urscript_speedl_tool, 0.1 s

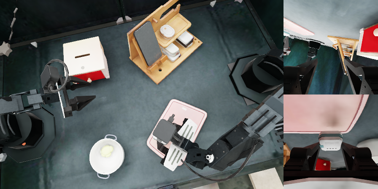R 43 597 52, -52 79 33, -53 1 -85, 42. L -200 544 199, 86 39 33, -43 22 87, 55. Camera 665, -4 95 32, 100 5 0

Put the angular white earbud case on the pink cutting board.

speedl(in_tool([0.015, 0.023, 0.027, 0.00, 0.00, 0.00]), a=5) # right
rq_move(106) # right
speedl(in_tool([0.000, 0.000, 0.000, 0.00, 0.00, 0.00]), a=5) # left
rq_move(0) # left
